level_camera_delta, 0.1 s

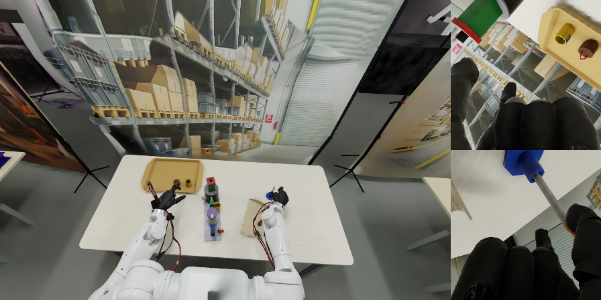R 364 1142 649, -30 35 89, -94 1 -33, 35, tips 9 -114 205, 13 -159 198, -3 -123 128, 10 -123 116, 29 -121 107. L -219 1008 551, 82 26 51, -53 0 85, 45, tips -14 117 224, -10 169 206, -14 122 126, 0 125 114, 14 123 106. Camera 1255, 2 75 66, 100 -3 0

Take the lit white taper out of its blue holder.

R501508500500502501502t500500500i500500500 L500500500500500500502t501500500i500500500
